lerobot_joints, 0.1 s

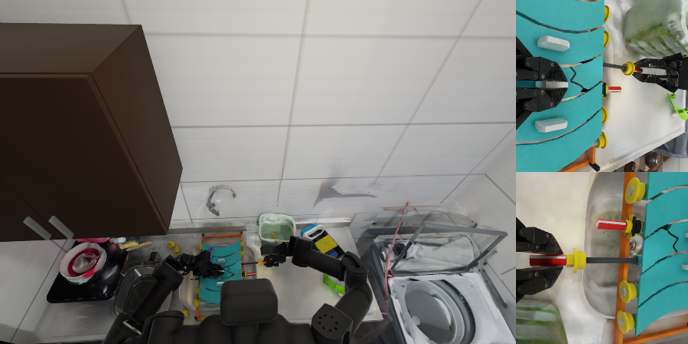R joints -66 -46 92 -96 -21 28 39, 448 -104 44, 9 42 -91, 99 7 13, 17. L joints -6 44 -20 -105 2 18 -66, 377 143 82, 6 -71 -70, -100 -8 0, 8. Camera -107 -14 1352, 70 -3 -72, -1 -100 3
{"right_j1.pos": -66.1, "right_j2.pos": -46.2, "right_j3.pos": 92.5, "right_j4.pos": -96.0, "right_j5.pos": -21.0, "right_j6.pos": 27.7, "right_j7.pos": 38.5, "right_grip.pos": 16, "left_j1.pos": -5.8, "left_j2.pos": 44.4, "left_j3.pos": -20.1, "left_j4.pos": -105.1, "left_j5.pos": 1.6, "left_j6.pos": 18.0, "left_j7.pos": -66.0, "left_grip.pos": 8}

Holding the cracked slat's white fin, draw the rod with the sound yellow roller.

{"right_j1.pos": -66.0, "right_j2.pos": -47.3, "right_j3.pos": 92.6, "right_j4.pos": -95.6, "right_j5.pos": -20.7, "right_j6.pos": 26.3, "right_j7.pos": 39.0, "right_grip.pos": 0, "left_j1.pos": -5.8, "left_j2.pos": 44.4, "left_j3.pos": -20.1, "left_j4.pos": -105.1, "left_j5.pos": 1.6, "left_j6.pos": 18.0, "left_j7.pos": -66.0, "left_grip.pos": 0}
